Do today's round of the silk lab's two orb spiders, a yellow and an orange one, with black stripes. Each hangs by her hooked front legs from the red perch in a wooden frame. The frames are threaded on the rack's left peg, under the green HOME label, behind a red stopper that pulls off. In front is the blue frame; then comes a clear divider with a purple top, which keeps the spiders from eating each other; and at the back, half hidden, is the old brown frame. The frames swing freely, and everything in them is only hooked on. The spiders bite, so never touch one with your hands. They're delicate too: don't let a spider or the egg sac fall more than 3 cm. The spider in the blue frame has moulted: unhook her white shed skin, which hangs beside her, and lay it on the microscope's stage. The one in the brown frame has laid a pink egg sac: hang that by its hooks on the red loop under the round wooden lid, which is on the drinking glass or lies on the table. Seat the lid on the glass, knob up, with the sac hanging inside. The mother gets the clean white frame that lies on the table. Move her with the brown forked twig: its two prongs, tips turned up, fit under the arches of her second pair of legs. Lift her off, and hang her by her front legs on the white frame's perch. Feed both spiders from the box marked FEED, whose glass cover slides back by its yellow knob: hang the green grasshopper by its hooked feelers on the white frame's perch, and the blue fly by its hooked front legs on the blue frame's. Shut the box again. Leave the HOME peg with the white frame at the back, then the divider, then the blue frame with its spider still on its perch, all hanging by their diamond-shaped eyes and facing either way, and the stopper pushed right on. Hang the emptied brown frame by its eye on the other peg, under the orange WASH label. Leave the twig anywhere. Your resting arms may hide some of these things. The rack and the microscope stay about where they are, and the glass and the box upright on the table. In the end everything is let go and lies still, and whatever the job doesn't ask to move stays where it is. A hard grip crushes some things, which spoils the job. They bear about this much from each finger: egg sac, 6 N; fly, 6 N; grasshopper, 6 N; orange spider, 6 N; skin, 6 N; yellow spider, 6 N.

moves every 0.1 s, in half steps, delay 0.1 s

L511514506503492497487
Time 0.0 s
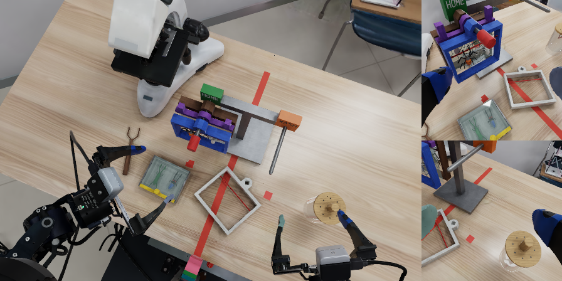C574 R546650257494531595599488510099e532618158 L476648277583525550552498414100e410617207

L520528513507482495487
L531542518508474493474
L536548520510470492480
L540552520509468490471
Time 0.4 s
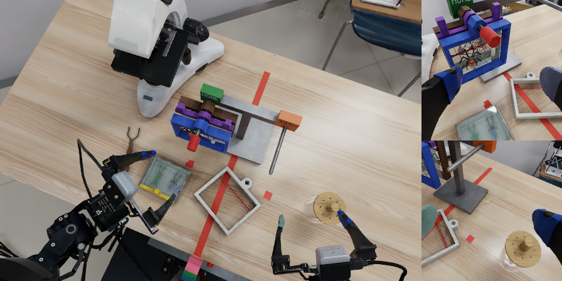C574 R546650257494531595599488510100e532618158 L481654280576520562563501422075e417623205

L540552520509468490480
L539554521511470489471
L539556521511470489480
L539558521510468492474
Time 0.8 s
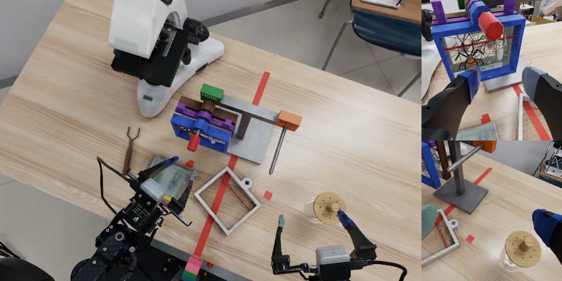C574 R546650257494531595599488510100e532618158 L489663284561508578579502438039e432632205

L542556518508470493483e569532543
L538546524507478495491e549526553
L533534530506486498500
L523516530502492499500
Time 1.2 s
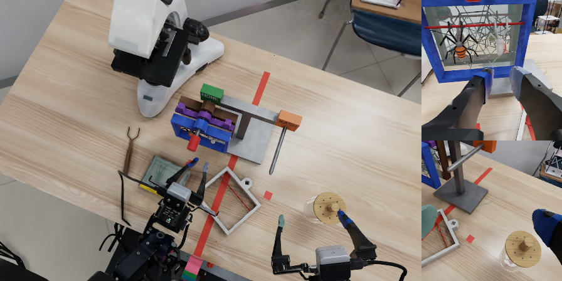C574 R546650257494531595599488510100e532618158 L496673288546500589589501454018e445637212

L515508526
L503502518e494506524
L499502509e490504517
hold
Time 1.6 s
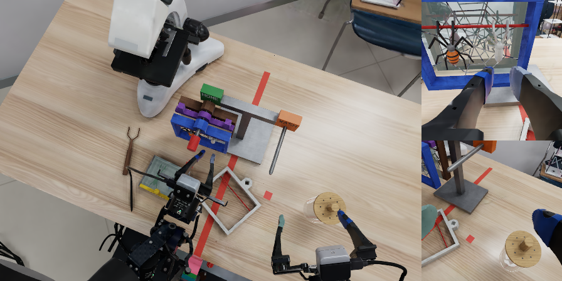C574 R546650257494531595599488510100e532618158 L499674292544500590590500456018e448639217

L496502501
L495500504
L495500504
hold
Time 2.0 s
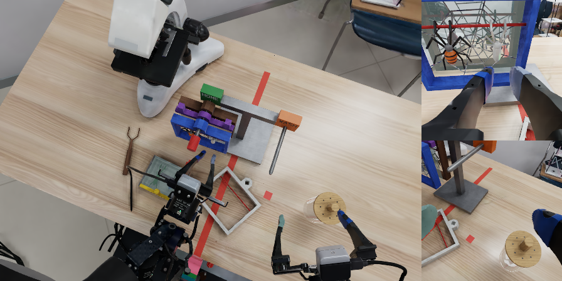C574 R546650257494531595599488510100e532618158 L499674292544500590590500456018e447639218

hold
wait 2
L504500509
L507500519
L509500522501500497500
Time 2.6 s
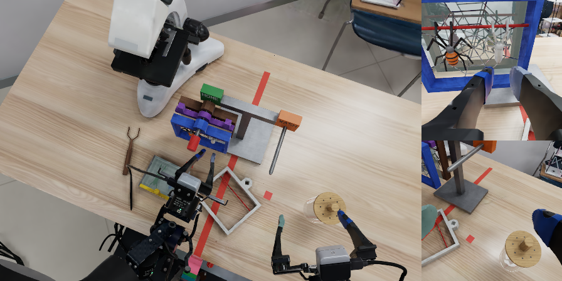C574 R546650257494531595599488510100e532618158 L499674294544500590590501456018e448639219

L509500522
L509500522e498504533
L511498522e497504536
L511498511
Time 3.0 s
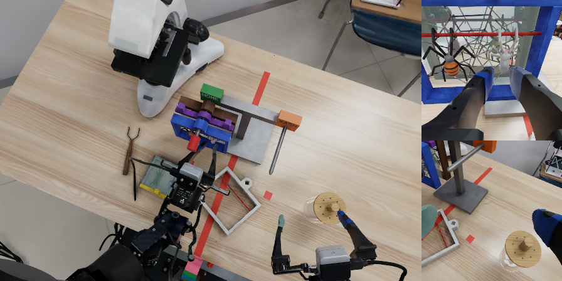C574 R546650257494531595599488510100e532618158 L501674299543499590590499457018e449640224

L503502501
L501504497502500499492
L501502497502500499492
L502500499499500498495
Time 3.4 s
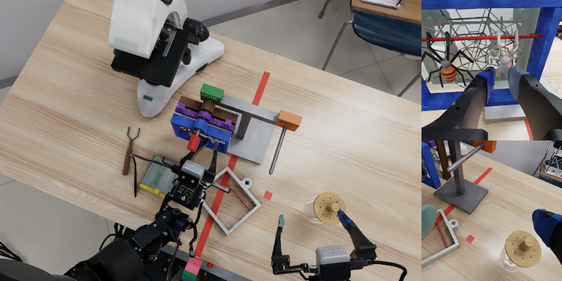C574 R546650257494531595599488510100e532618158 L501674300544498590590501456012e448640226

hold
hold
hold
hold
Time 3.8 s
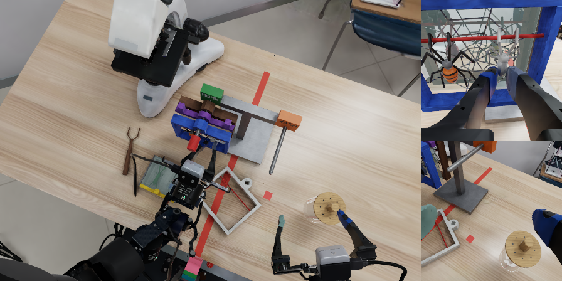C574 R546650257494531595599488510100e532618158 L501674300544498590590500456010e448640226

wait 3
L502494499
L502486499
L500488500
L499494498
hold
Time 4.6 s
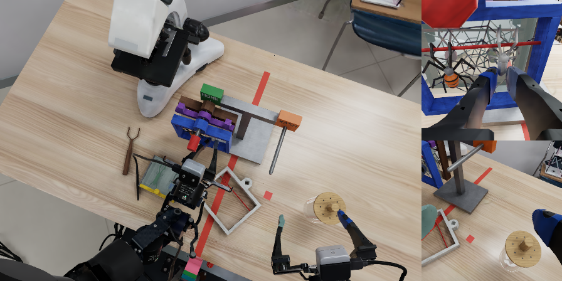C574 R546650257494531595599488510100e532618158 L502672300543498590590498457010e448640225

hold
hold
hold
hold
hold
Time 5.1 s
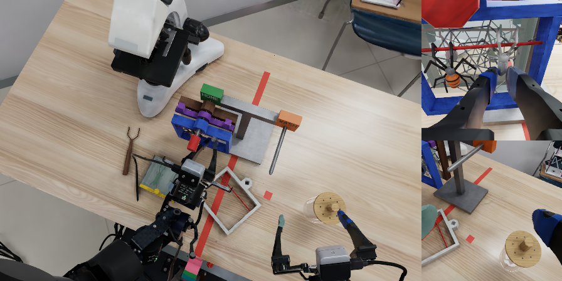C574 R546650257494531595599488510100e532618158 L502672300543498590590499457010e448640225

hold
L496500489
L490500476
L479500463498500501500
L468498457
L439494460493500503500e430484465
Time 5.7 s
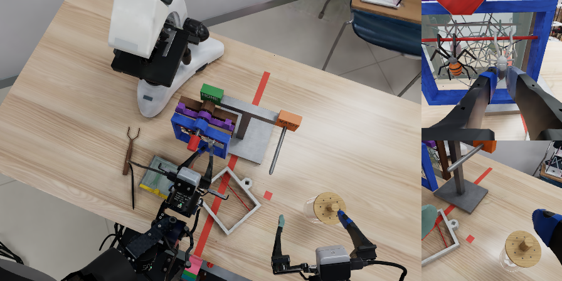C574 R546650257494531595599488510100e532618158 L499672295543499590590499457009e443639221

L415490465486498503500e410474465
L398484472484496504500
L398480476483498505500
L412466518480496504500
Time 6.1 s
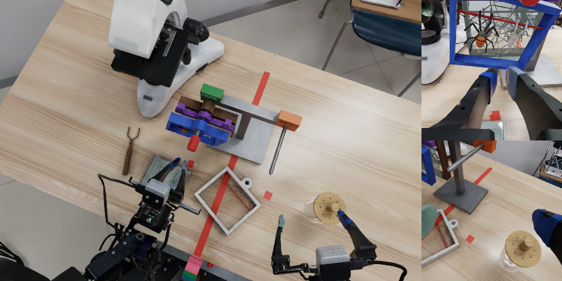C574 R546650257494531595599488510100e532618158 L482671287543509590590498457009e428634214

L429456554476496505500
L466442587482496503500
L489444601484496504500
L504446608486496501500
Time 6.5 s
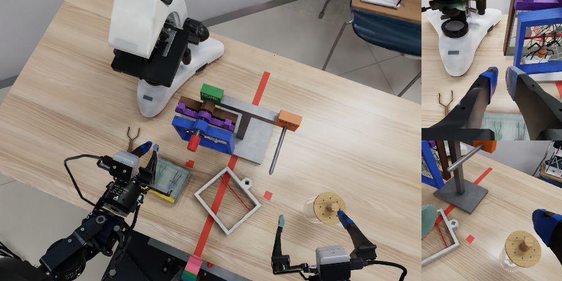C574 R546650257494531595599488510100e532618158 L470665298539529587592496460009e416628218

L501444611486496503500
L502448607486496503500
L500448603488496503500
L502474585492496501500
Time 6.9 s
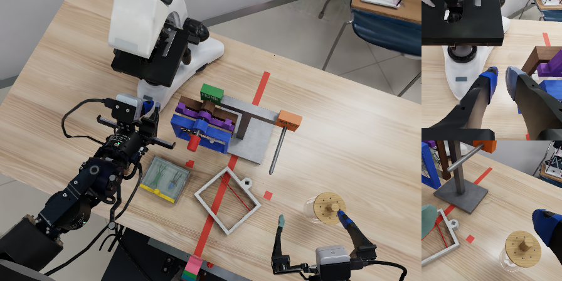C574 R546650257494531595599488510100e532618158 L471656318537541583592493462009e418631233

L504496569496498501500
L509520548
L514528535e534512521
L510516520
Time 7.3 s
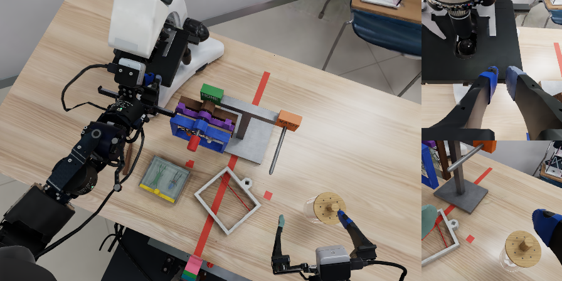C574 R546650257494531595599488510100e532618158 L471656331535544583593495464009e422631244

L503504507
L499502503499498498514
L499502503499498498514
L499502503499498498508
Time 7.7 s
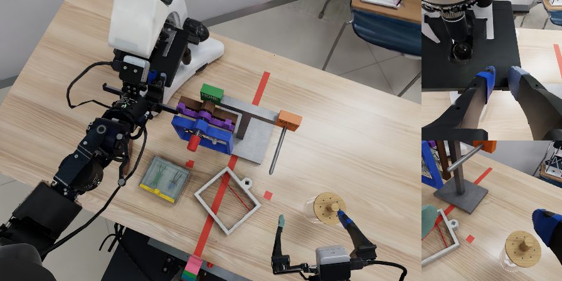C574 R546650257494531595599488510100e532618158 L473657332535544583593494463018e425632245

hold
hold
hold
hold
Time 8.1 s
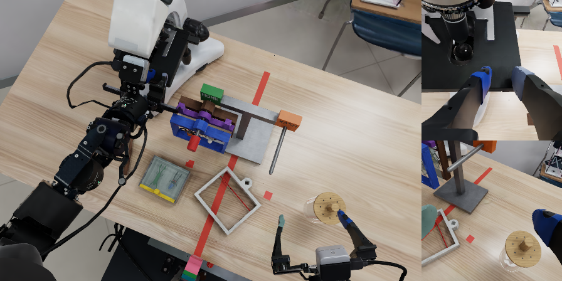C574 R546650257494531595599488510100e532618158 L472657333535543583593494464022e425633245

hold
hold
hold
hold
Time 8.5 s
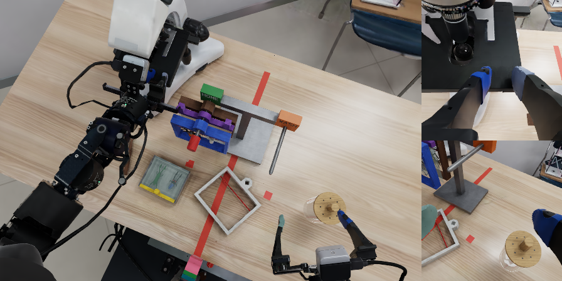C574 R546650257494531595599488510100e532618158 L472657333535543583593493464022e425633244

L493496477
L487490456
L488484434498502501500
L492474426498502501500
L516464412496502506505
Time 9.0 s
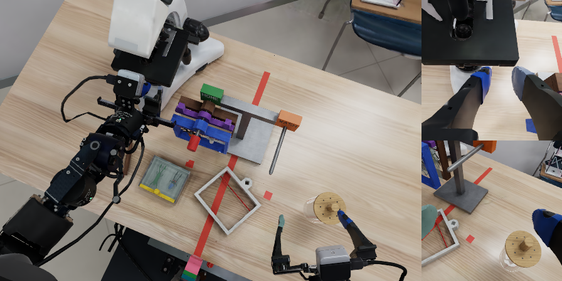C574 R546650257494531595599488510100e532618158 L470656323534546582593493465022e421632238

L536462402493502509505
L555460394492506507505
L554464392490506508500e523516461
L557468400491506506500e542526455
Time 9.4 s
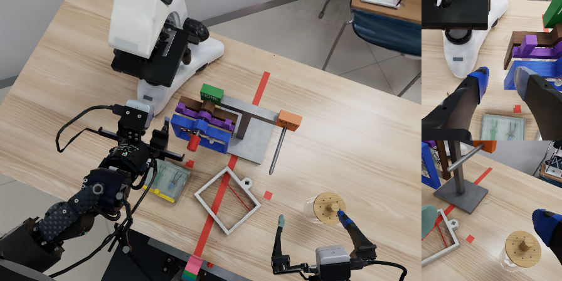C574 R546650257494531595599488510100e532618158 L475652304529555578594499466028e418631232

L558474403490502502500
L552486430494502500507
L550496452497504497507e551518460
L535504484499502498505e551514460
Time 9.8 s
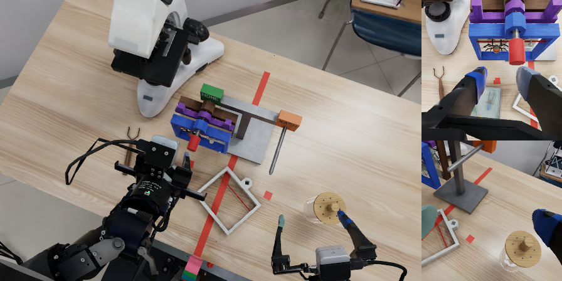C574 R546650257494531595599488510100e532618158 L485649287528561574593501464033e426635225

L523516499
L510506509
L503496507e510502494
L502490506e508502493
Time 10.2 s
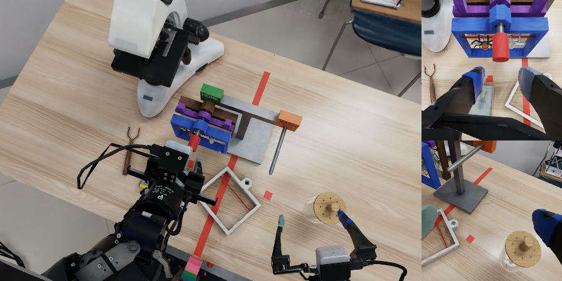C574 R546650257494531595599488510100e532618158 L489652286528563573593500464036e432637221

L500492504
L500494504
L500494504
L499494503
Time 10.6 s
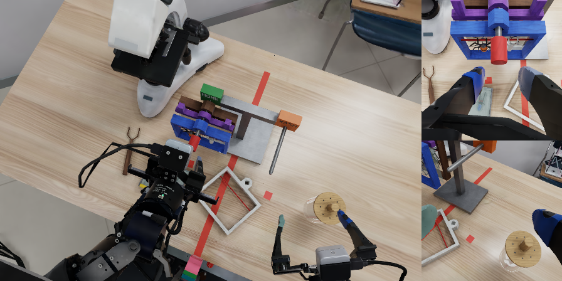C574 R546650257494531595599488510100e532618158 L489651286529562573593500464036e433637220

L498496501
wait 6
L505508513
L508518525
L510524530e535508495
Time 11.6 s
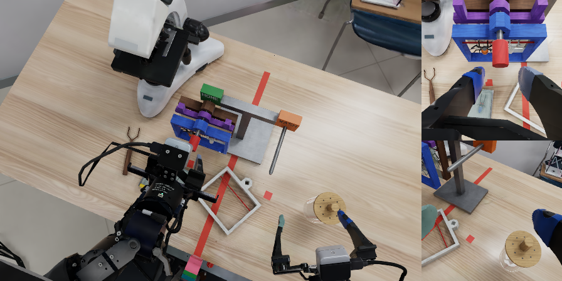C574 R546650257494531595599488510100e532618158 L489652288529561574593500464036e434638220

L510524530500498500500e539508491
L507516517
L500510504
L503500501497500499464
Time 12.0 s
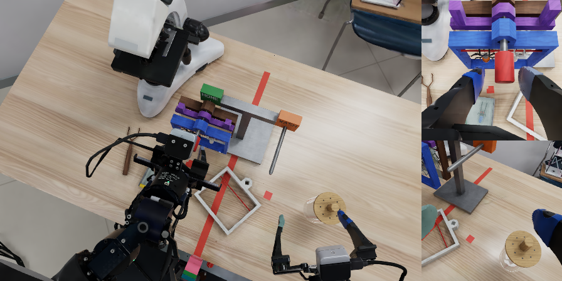C574 R546650257494531595599488510100e532618158 L490655292528561574594501465036e438639220

L503500501499500498464
L503500501499500498478
L500502500500498500482
L500500500500498500482
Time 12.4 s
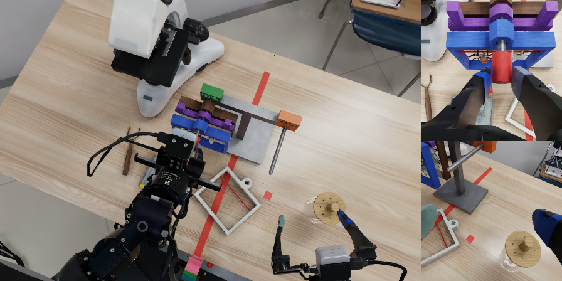C574 R546650257494531595599488510100e532618158 L491655292529561574593500464019e438639220

L502500499500500500482
hold
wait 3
L493500483
L486500465
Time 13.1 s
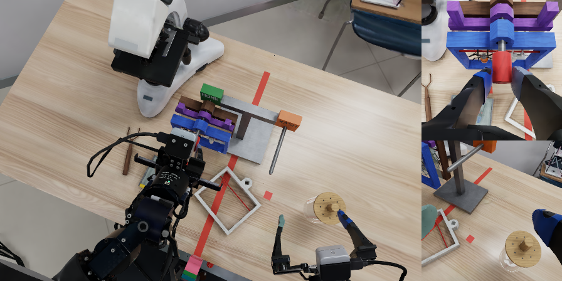C574 R546650257494531595599488510100e532618158 L491655292528561574594500465019e438638219

L483498451
L483498451e485478441
L481516458e485476441
L480538465
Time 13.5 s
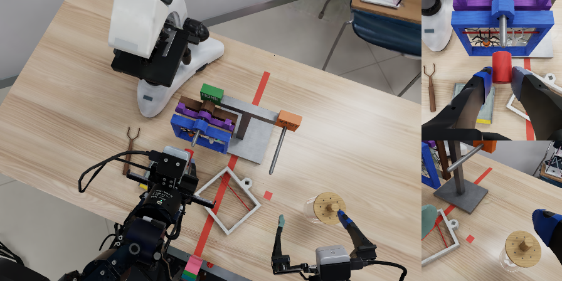C574 R546650257494531595599488510100e532618158 L487655284528560575594501465019e434635211

L468562463
L461578455497504503490
L451592448495504504490e471460454
L449594447495504504490e483462457
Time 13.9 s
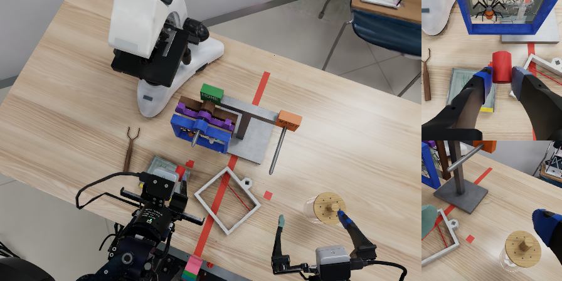C574 R546650257494531595599488510100e532618158 L482666277530559575593499463019e428629203

L447598444494502502490
L450596445
L449598449495502504490
L449598454495504504490
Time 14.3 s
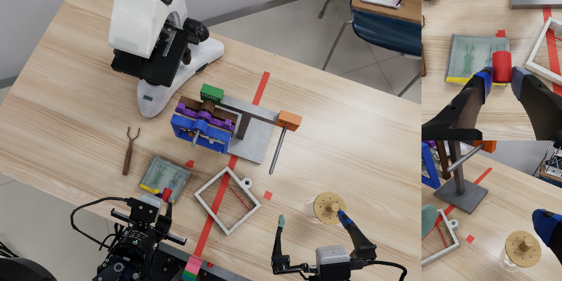C574 R546650257494531595599488510100e532618158 L473684267531559574592499462019e426624198

L458588471
L468576489
L483556500
L491546499
